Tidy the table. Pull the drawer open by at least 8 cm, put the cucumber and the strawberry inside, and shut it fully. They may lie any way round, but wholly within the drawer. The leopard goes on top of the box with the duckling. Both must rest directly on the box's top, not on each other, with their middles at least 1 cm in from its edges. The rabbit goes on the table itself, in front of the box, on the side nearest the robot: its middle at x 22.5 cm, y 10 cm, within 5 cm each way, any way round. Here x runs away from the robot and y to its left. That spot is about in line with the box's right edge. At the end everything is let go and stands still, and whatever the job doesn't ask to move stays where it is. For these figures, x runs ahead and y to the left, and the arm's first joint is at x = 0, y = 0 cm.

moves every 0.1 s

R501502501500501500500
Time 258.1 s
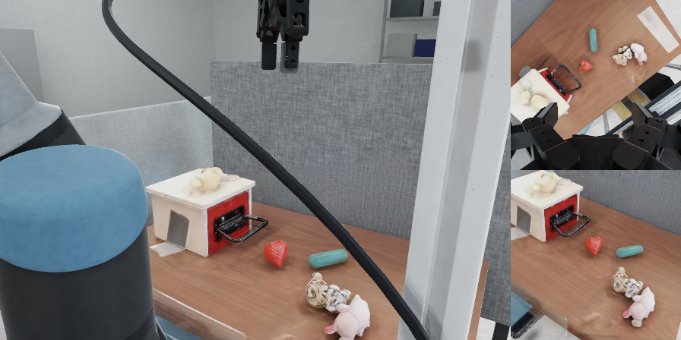C517 R507507391497600500526500403085

R503508503500504500500
R507517506500509500500
R510529510500514500500
R513541514499520500500
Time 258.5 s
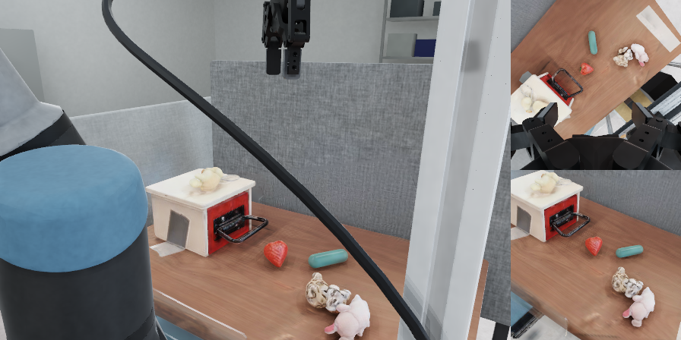C517 R508510392498600500520500402085

R515553516499526500500
R515563518499530500500
R514572518499534500500
R511578517499538500500
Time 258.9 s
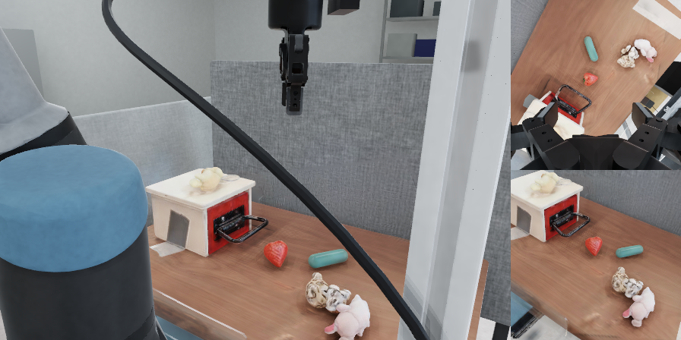C517 R512522396498600500500500400085

R507582515499540500500
R502584513499541500500
R497583510499541500500
R493581506499541500500
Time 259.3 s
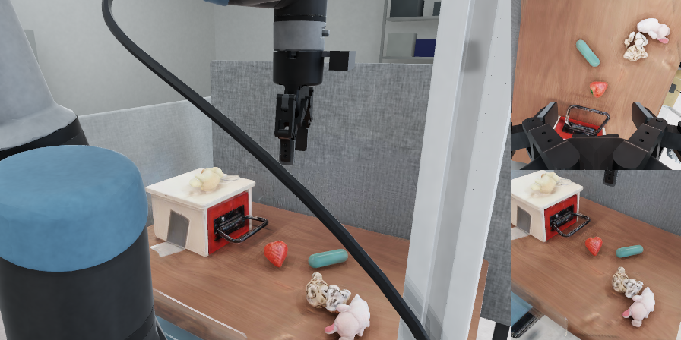C517 R514543400499600500463500407085

R489576503499539500500
R487569500499537499500
R485561498500533499500
R485552496500529500500
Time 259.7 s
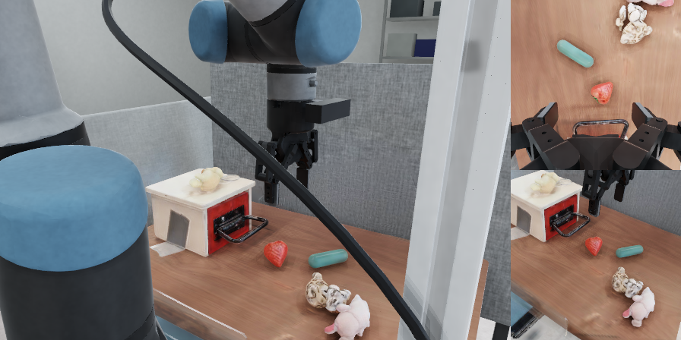C517 R512560401500600500436500423085

R486542496500523500500
R488531496500517500500
R491521497499511500500
R493513497499506501500
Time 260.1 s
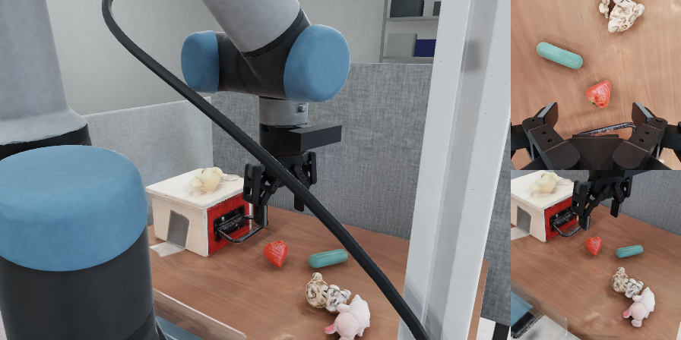C517 R510568400500600501425501434085

R495508498499503501500
R496505498
R497503498
R497502498
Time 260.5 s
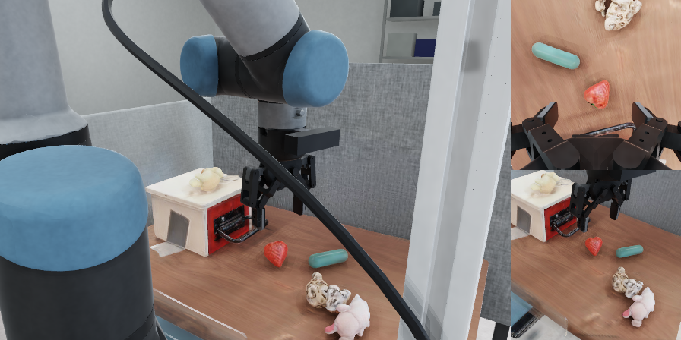C517 R509569400500600500423500436085

R498502498
R498501499
hold
hold
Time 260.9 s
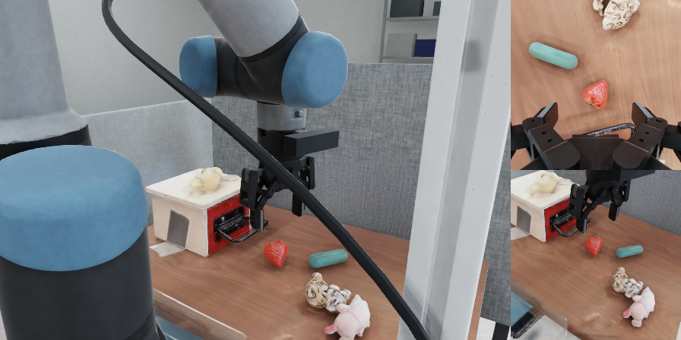C517 R509569400499600500423499436085

hold
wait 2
R501505500500501500485
R501510500500502499485
R501516499500502499476
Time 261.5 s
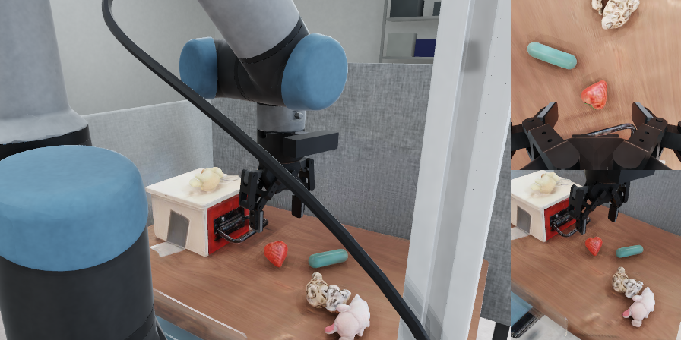C517 R508570400499600500423499436085

R501519499500503499476
R501521499500502500487
R501523500501501500491
R501524500
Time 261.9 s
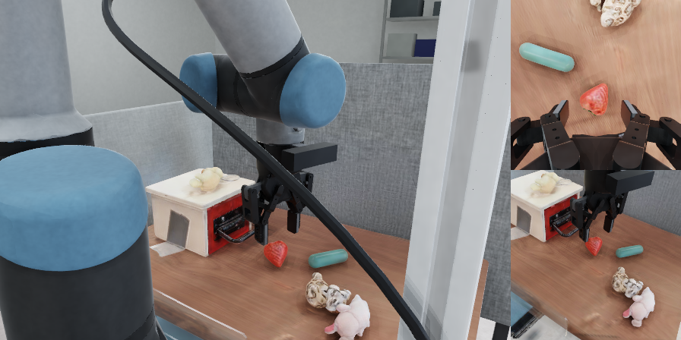C517 R508575399499600500422499437061

R501522500
R501519500
R501515500
R501512500
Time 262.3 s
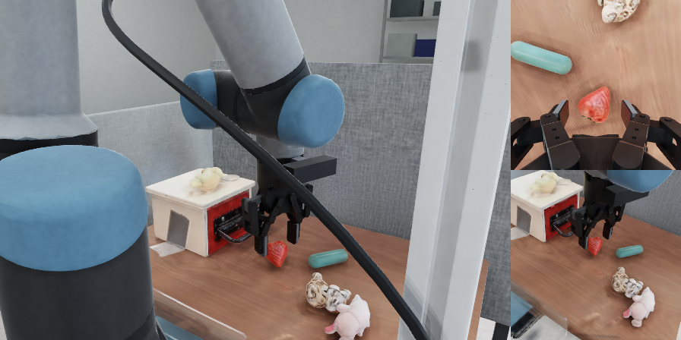C517 R509580399499600500422500437061

R501510500
R501507500500500500460
R501505500500500500460
R501503500500500500460
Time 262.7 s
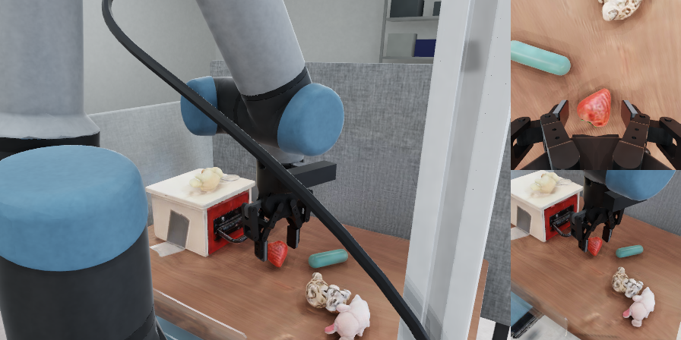C517 R508582399499600500422500437061

R501502500
R501501500500500500460
R500501500500500500463
R499494497500500500465
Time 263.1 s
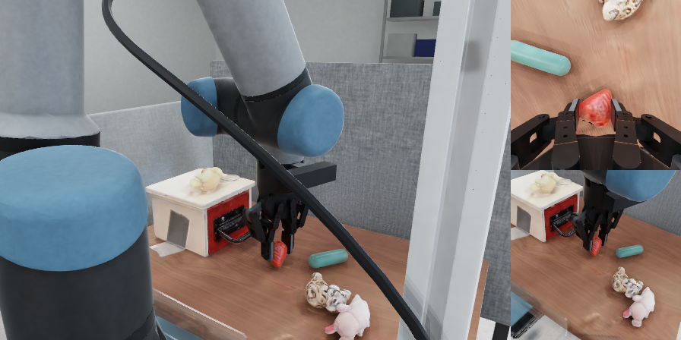C517 R509582399499600500422500437035

R497490495500500500466
R494490490500500500466
R492491486
R490494483
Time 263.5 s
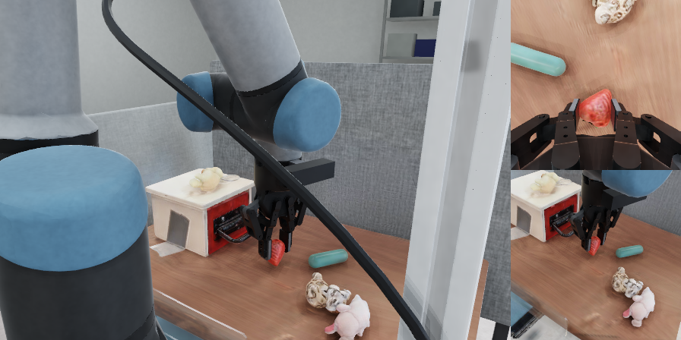C517 R507580397499600500422499437034

R488496481
R488497480
R488498480
R488498480
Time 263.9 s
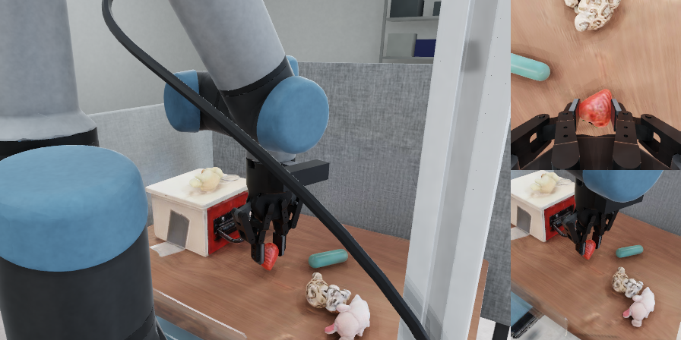C517 R504579393499600500422499437034

R488498480
R488499480
R488499480
R488499480
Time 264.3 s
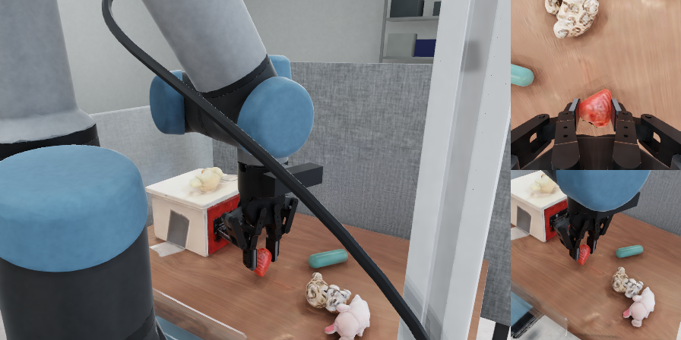C517 R501579388499600500422499437034

R488499480
R487498480
R487498479
R487498479
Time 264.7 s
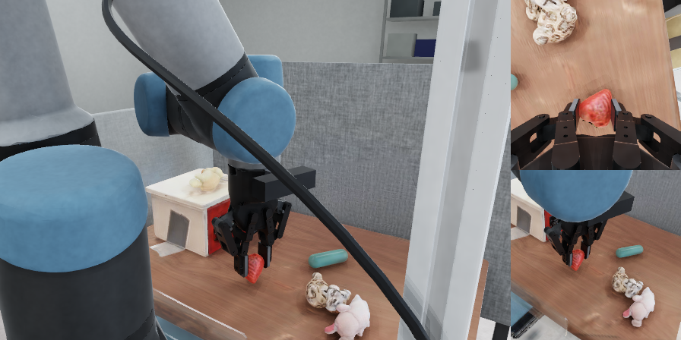C517 R498579383499600500422499437034

R488499479
R488501481
R489502482
R491504486
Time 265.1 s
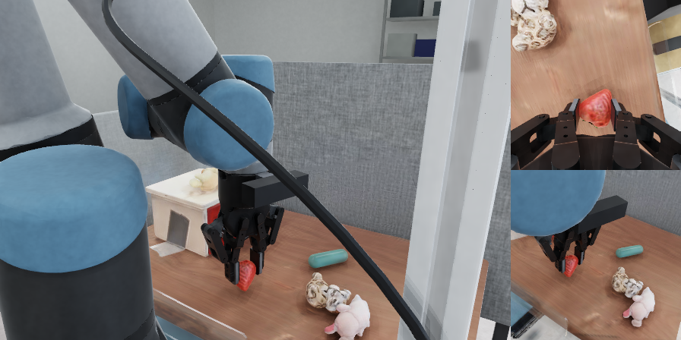C517 R495579378499600500422499437034

R494506490
R497506493500501499519
R499505496500501499519
R500503498500500499519
